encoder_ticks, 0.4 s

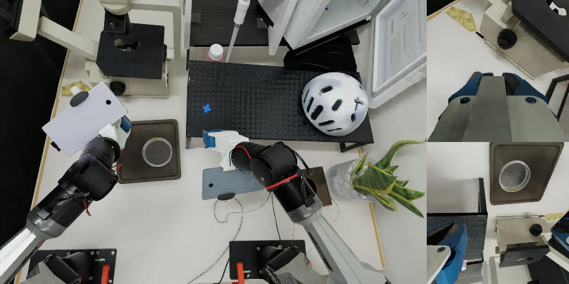R joints 28 81 -73 6 58 -22, 339 -86 181, 38 26 -89, -17 96 21, 0. L joints -40 86 -71 38 61 46, 379 155 172, 66 12 -74, 52 -79 32, 9. Camera 152 -5 854, 24 -13 -96, -3 -99 13
2369,2966,1223,2121,2705,1798,0,1596,3030,1237,2486,2741,2569,9

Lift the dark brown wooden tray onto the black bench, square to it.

2369,2966,1223,2121,2705,1798,0,1608,3014,1286,2451,2738,2343,18
